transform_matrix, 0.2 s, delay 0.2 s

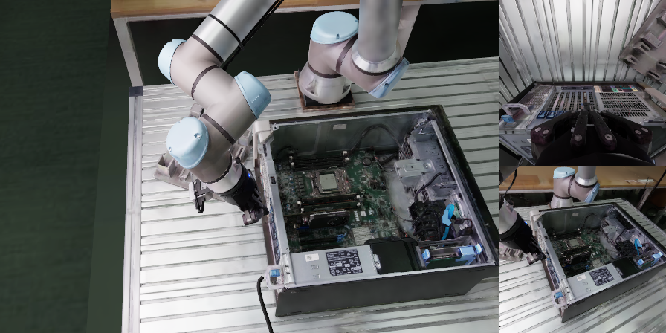R 457 -246 143, 0 43 -90, -100 0 0, 1. Camera 943 -330 1055, -55 6 -83, 11 99 0
matrix: -0.001 -1.000 -0.001 0.457 -0.904 0.001 0.427 -0.246 -0.427 0.001 -0.904 0.143; gripper: 0.001

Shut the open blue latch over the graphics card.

matrix: -0.002 -1.000 -0.001 0.457 -0.906 0.001 0.424 -0.276 -0.424 0.002 -0.906 0.190; gripper: 0.041
